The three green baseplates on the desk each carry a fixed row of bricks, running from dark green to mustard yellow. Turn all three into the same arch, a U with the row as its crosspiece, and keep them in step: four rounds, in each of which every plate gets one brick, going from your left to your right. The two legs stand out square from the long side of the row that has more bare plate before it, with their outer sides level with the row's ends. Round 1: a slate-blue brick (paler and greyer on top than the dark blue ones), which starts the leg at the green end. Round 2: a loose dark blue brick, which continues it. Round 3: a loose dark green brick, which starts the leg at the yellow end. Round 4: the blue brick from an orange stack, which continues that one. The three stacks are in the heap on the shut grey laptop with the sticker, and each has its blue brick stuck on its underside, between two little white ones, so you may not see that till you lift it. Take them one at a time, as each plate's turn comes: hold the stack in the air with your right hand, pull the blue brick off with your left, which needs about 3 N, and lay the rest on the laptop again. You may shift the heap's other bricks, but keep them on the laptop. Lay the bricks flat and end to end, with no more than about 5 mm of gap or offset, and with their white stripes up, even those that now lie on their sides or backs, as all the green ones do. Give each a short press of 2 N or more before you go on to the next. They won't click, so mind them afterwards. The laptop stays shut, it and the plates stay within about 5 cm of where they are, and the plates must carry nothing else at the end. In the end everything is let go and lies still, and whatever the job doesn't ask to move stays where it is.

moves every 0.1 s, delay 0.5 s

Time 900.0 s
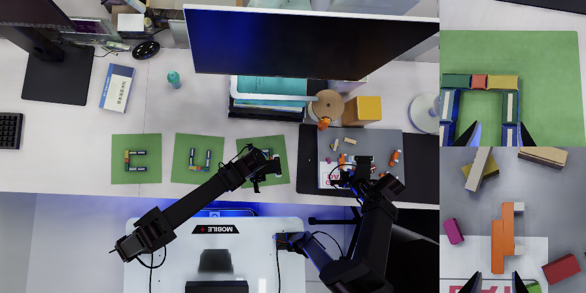C584 R623732249501587549600498501023 L549733252556582512514505401028

R499499501 L496497503
L498495503
L498495502
L498496501
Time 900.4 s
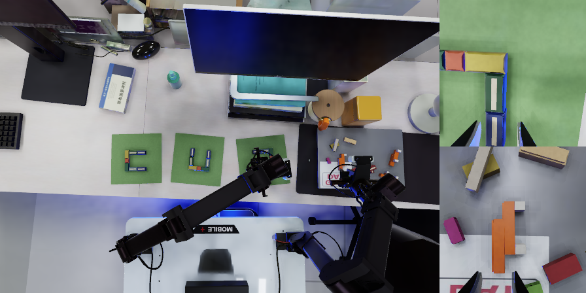C584 R622732248501587549600499501023 L546738249524596512515508402028

L499498501
hold
hold
hold
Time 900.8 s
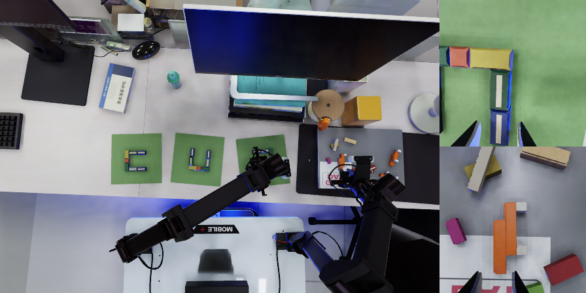C584 R622732249500587549600499501023 L546738250524596513516509402028

hold
L500500499500500500472
L500500499500500500472
L500506499500500500485
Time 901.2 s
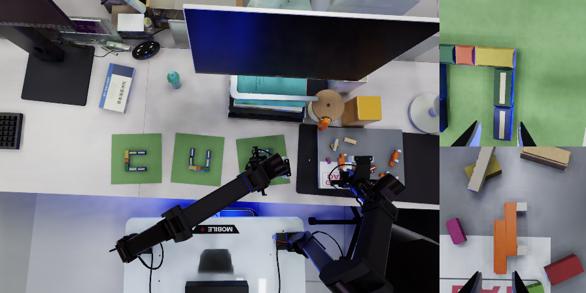C584 R622732249500587549600499501023 L546737250524596513516510402028

L500512499
L499516498499500501500
L497516498499500502500
L498513499
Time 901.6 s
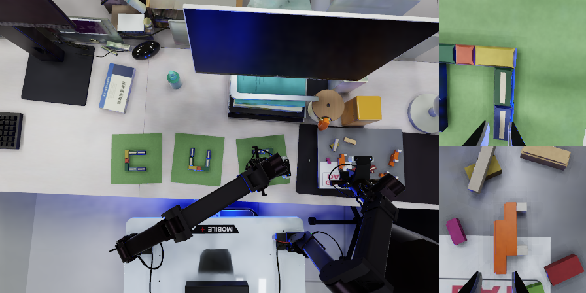C584 R622732249500587549600499501023 L546737250524596513516510402000

L498512499
L498511499
L498511499
L500505500500500501500
